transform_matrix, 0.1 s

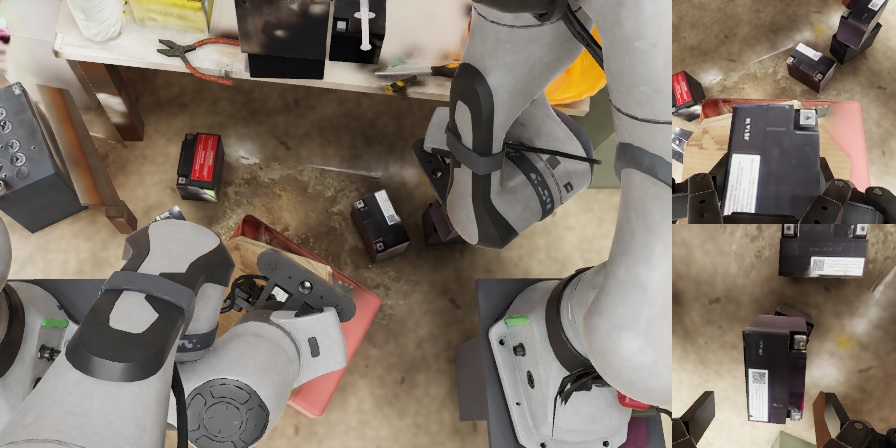R 251 -300 215, -1 -15 -99, 92 40 -7, 88. L 46 1 338, 42 -17 -89, -54 -84 -10, 70. Camera -108 6 1216, 29 -7 -95, -2 -100 7
right matrix: -0.402 0.915 -0.014 0.251 0.905 0.396 -0.154 -0.300 -0.136 -0.075 -0.988 0.215; gripper: 0.088
left matrix: 0.728 -0.541 0.422 0.046 -0.524 -0.835 -0.167 0.001 0.443 -0.100 -0.891 0.338; gripper: 0.070

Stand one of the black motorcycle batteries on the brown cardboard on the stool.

right matrix: -0.404 0.915 -0.014 0.252 0.905 0.397 -0.154 -0.300 -0.135 -0.074 -0.988 0.215
left matrix: 0.736 -0.519 0.435 0.041 -0.488 -0.852 -0.189 -0.005 0.468 -0.073 -0.881 0.338; gripper: 0.030
